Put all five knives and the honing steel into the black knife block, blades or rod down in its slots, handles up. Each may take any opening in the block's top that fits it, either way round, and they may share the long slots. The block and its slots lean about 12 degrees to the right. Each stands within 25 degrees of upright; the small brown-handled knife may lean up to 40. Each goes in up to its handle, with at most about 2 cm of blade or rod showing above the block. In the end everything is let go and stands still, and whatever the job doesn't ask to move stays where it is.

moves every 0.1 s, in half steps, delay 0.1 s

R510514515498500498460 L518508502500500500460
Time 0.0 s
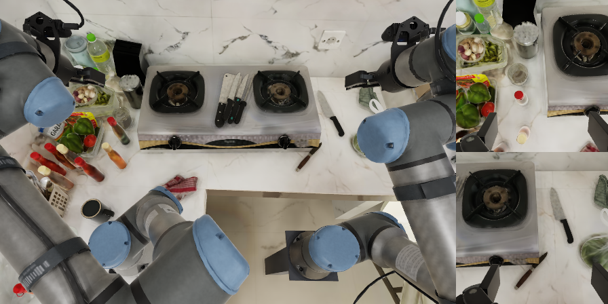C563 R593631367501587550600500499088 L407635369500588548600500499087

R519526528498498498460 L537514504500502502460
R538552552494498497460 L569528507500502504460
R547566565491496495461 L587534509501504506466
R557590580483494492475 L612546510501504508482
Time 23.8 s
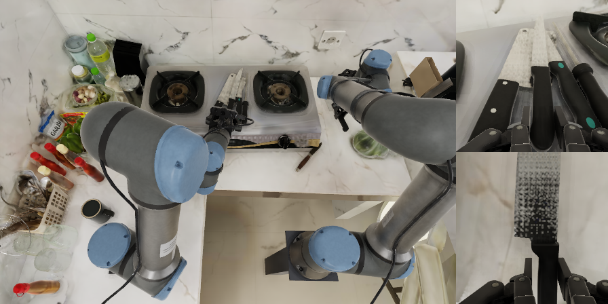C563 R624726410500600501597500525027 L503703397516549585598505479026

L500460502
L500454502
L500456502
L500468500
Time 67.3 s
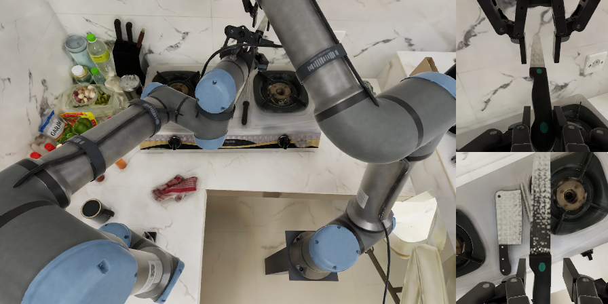C563 R529624420501600502594500465039 L519631402531540587594503465024

R577450490 L459496492500498498490
R615466484 L419492493488482481490
R631474480 L399490497476468464490
R625492481 L378486503466452447490
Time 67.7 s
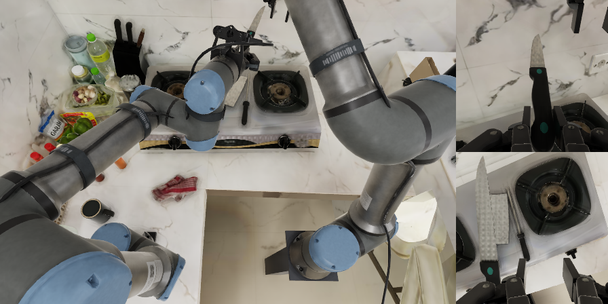C563 R545618418501600502594500465039 L508630400527543587596492474024

R605496483 L374486509466448441490
R571502488 L375486515467442437490
R552502493 L380484521469440437490
R524502497 L386484524471436439490
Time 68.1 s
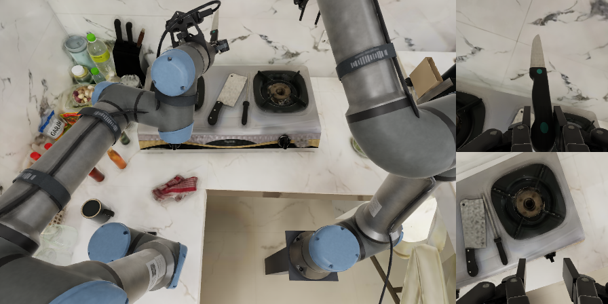C563 R561618415501600502594500465039 L485628402515553584588455513024

R510500499 L388484528471434439490
L393484531476434440490
L393486535478432440490
L396488539480430442490
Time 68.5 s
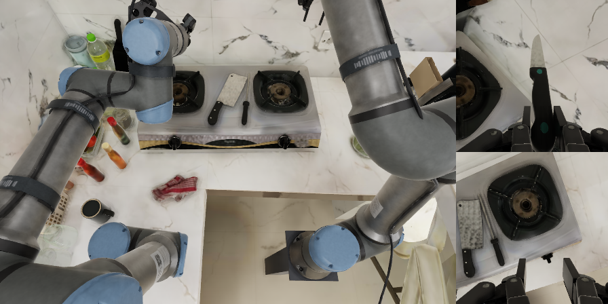C563 R562618415501600502594500465039 L466626408503563578552433552024

L398490541480428442490
L400492545484428443490
L402492547486426445490
L403494551486424447490
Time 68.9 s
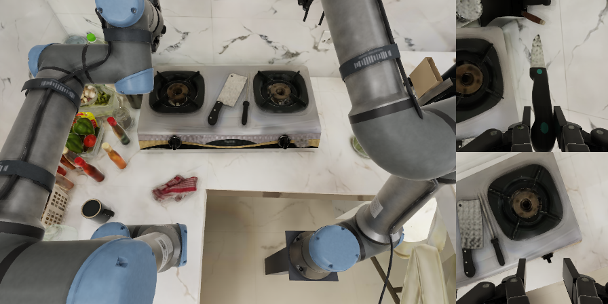C563 R562618415501600502594500465039 L445625416493573568490432572024

L403494554487424449490
L402496561489422451490
L404498564491422453490
L405502572493420452490
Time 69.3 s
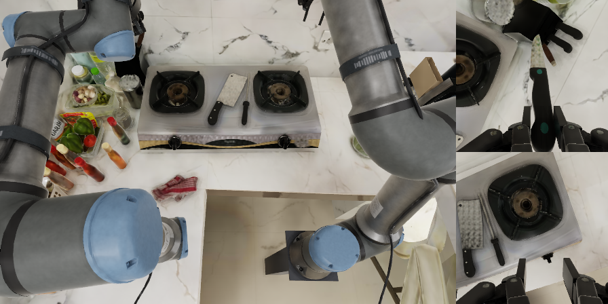C563 R562618415501600502594500465039 L430624426487580558444445562024

L406504578493418454490
L407508592493418456490
L408510602494418458490
L416518618496430466490
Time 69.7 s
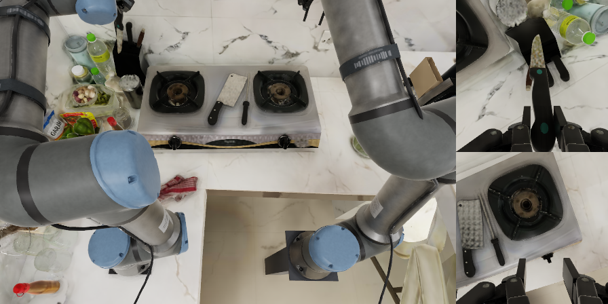C563 R562618415501600502594500465039 L414625441483587547408468525024

L423524625497440474490
L444526617499468486490
L458526601499486494490
L479520571
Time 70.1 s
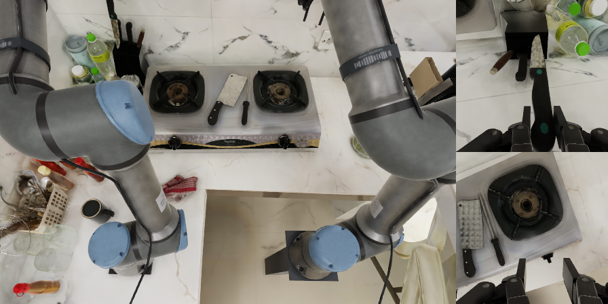C563 R562618415501600502594500465039 L402629463482589541402480501024

L487516552
L494508523
L499504512
L500502502
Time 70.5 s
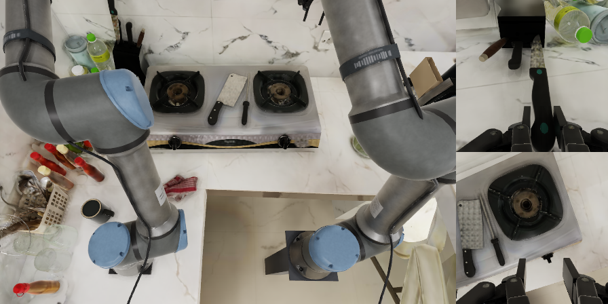C563 R562618415501600502594500465039 L401631468482589541402480500024

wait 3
L500506500502496500490
L500512498504492502490
L500516496504492502490
L500514496
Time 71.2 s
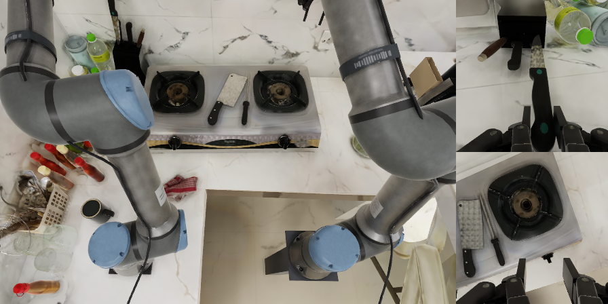C563 R562618415501600502594500465039 L401633468479588542402479497024

L498514498
L496514500
L496506500
hold
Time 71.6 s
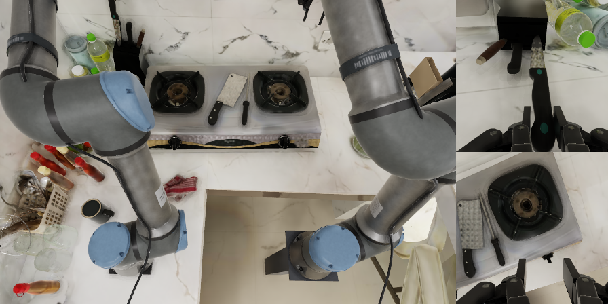C563 R562618415501600502594500465039 L400636468479588542402479496024

hold
hold
L496512498
L494526499
L490552499
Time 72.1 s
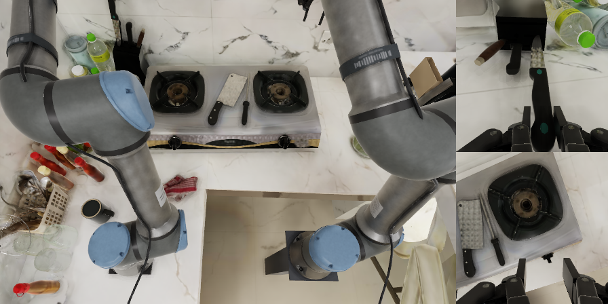C563 R562618415501600502594500465039 L400638468479588542402479496024

L486566499
L484580500
L482582500
L482584502
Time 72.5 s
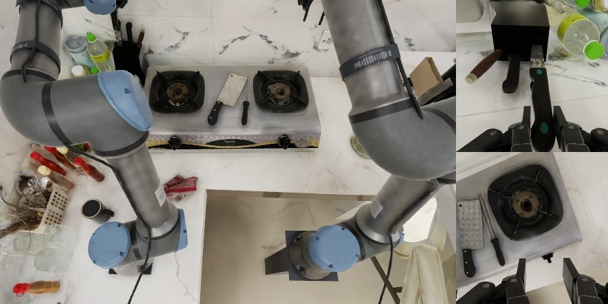C563 R562618415501600502594500465039 L397652468479588543402479496024

L482586502
L484574502
L488560499
L492536501
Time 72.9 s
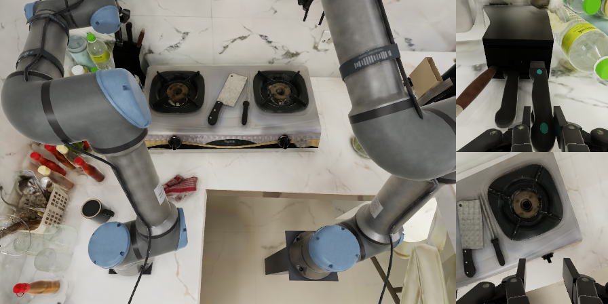C563 R562618415501600502594500465039 L394663468479588543402479496024

L496522500
L498508502
L500506500
L500504500
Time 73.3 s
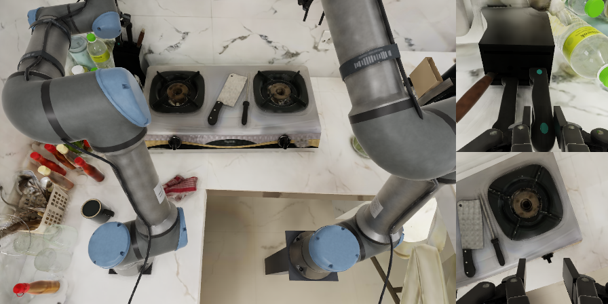C563 R562618415501600502594500465039 L394666468479588543402479496024

hold
hold
hold
L500502500500500500514
L500502500500500500507
